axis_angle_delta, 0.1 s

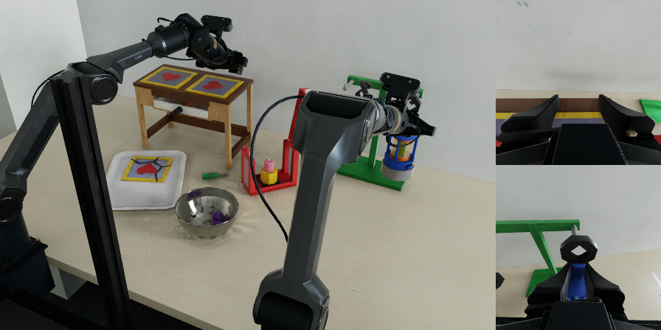R 572 -342 202, 89 -18 -42, -19 -98 0, 22. L 617 137 231, 76 2 -65, 2 -100 -1, 70. Camera -442 -448 706, 75 37 -54, 44 -90 0

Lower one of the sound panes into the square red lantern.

right position: 0.9 -0.1 0.1; rotation: 0.84 0.46 -0.30 0.3; gripper: 0.0
left position: 0.0 0.0 -1.6; rotation: -0.32 -0.70 -0.64 0.1; gripper: 7.0
